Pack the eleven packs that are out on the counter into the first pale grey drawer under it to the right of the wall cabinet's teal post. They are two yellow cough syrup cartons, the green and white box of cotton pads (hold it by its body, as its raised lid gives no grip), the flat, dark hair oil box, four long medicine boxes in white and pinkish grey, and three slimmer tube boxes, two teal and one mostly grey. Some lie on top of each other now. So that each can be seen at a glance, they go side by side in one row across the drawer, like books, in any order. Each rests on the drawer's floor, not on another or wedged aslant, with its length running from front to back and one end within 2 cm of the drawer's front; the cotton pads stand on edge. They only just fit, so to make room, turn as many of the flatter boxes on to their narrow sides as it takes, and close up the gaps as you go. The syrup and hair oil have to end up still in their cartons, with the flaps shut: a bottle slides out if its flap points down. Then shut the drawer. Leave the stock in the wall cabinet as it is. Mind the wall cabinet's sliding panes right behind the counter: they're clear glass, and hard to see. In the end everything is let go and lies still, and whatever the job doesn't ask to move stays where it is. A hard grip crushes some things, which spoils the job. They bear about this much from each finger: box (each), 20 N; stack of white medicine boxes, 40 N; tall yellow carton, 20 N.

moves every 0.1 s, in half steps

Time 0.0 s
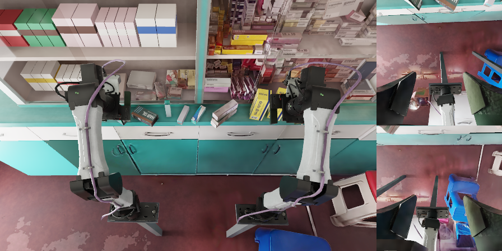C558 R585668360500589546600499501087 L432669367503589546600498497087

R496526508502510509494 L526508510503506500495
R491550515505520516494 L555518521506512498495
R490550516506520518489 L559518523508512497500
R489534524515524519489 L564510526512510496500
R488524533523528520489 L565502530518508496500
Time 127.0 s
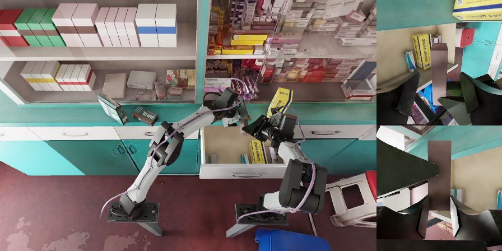C558 R565716380452548574570571500036 L564717395565567535572431498075

L500500500500500500489
L500500500500500500489
L500498500500500500489
L500500500500500500489
L500500500500500500489
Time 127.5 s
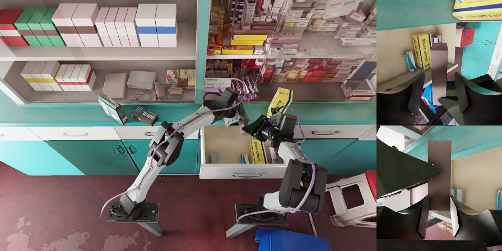C558 R565716380452548574570571500036 L564717395565567535572431498053

L500498500500500500489
L500498500500500500489
L500498500500500500489
L500498500500500500489
L500500500500500500489
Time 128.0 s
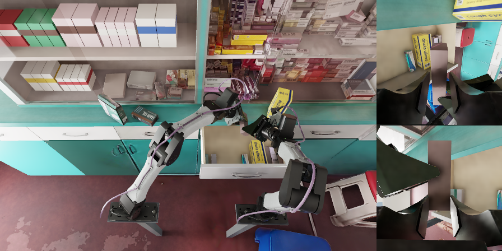C558 R565716380452548574570571500036 L563717395565567535572431498036

L500500500500500500489
L500500500500500500489
L500500500500500500489
L500500500500500500489
L500500500500500500494
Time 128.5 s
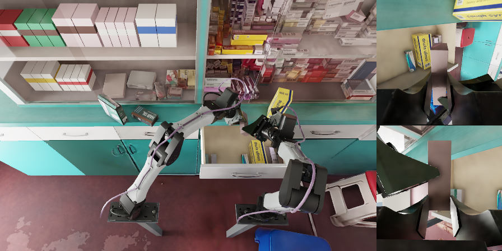C558 R565716380452548574570571500036 L563717395565568535573431498024

L500500500500500500494
L500500500502500499494
L500500500500500500504
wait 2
R500500500500500500533
R500500500500498500533
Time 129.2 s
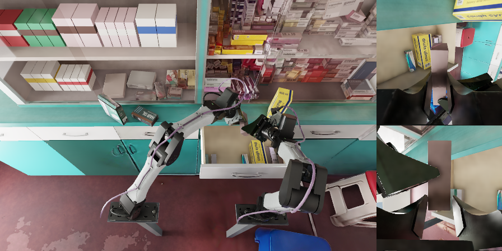C558 R565716380452548574570571500056 L563717395565568535573431498024

R501500502500500500524
hold
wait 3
R506494472
R515486445
R512488444
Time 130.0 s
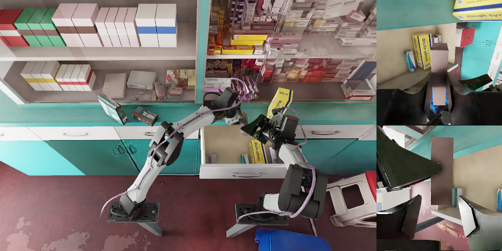C558 R565715378453547574571571500068 L563717395565568535573431498024

R518492432
R516502421494496499500
R511512430491496502500
R518508440496500495500 L495530497500498513500
R527512450500502490500 L490560490498498527500
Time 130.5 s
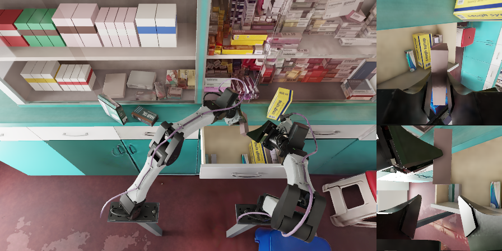C558 R570710368455546577573568502068 L563717395565568534573432498024

R528516458500504490500 L488560491498498527500
R531518478503508485500 L483574488499498534500
R535522496507510479500 L474578490500496538500
R538524503507512479500 L475566497503494536500
R550518519513518474500 L471574495503494539500
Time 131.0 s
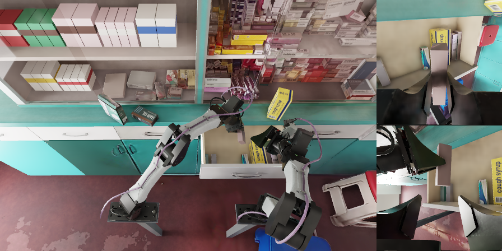C558 R575712364464548580579561499068 L562732391550580531585447499024

R558512531518520468500 L467580490502494542500
R559508535521520468500 L465576492502494542500
R558506538522522467500 L459580487502494542500
R556506542522520467500 L452582482502494542500
R556510542521522465500 L448584480505494542500
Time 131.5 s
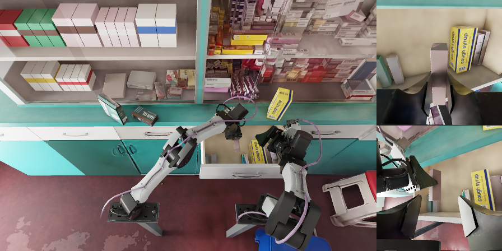C558 R583715368480544587587549495068 L559747388533589532594466500024

R543506535516516472500 L456564486505496532500
R545508541519518470500 L451572483504496535500
R551508549523522464500 L443584479501494537500
R546510542519520470500 L445578482502494534500
R553508547523524464500 L440588476501494537500
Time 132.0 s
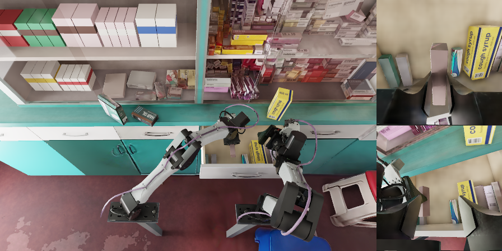C558 R587719373492541591592537491068 L556756385521592534597477499024

R559500555528526458500 L438588473503494539500
R565502563531528452500 L439584474501494537500
R569500565533532451500 L442580475503494536500
R577488572539534449500 L447566481502494532500
R578478579543534448500 L448552485502494529500
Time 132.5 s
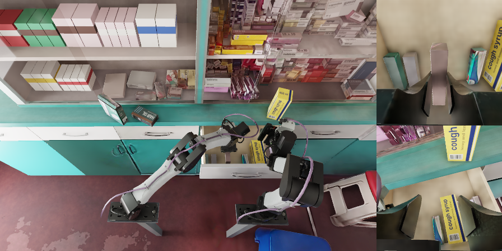C558 R595728384513532594597516482068 L551769380507594534600492499024

R574468581540530453500 L454538490503494523500
R569452581540526461500 L457528493502494519500
R562430581540522466500 L459524494502494519500
R548436564535518473500 L462522494501494517500
R536454548525512480500 L465520494502494516500
